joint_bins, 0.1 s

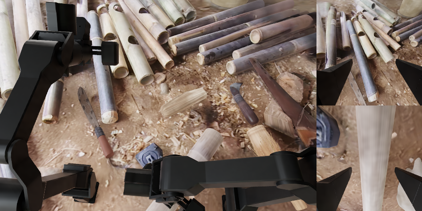R joints 91 75 48 -61 0 125, -7 -24 76, -1 3 -100, -54 -84 -2, 86. L joints 1 69 73 -44 1 -1, 348 230 286, 76 -1 -64, 0 -100 2, 86. Camera -112 -13 726, 54 6 -84, 10 -100 0

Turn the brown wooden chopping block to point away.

128 127 135 120 128 128 254 128 128 128 128 128 128 255
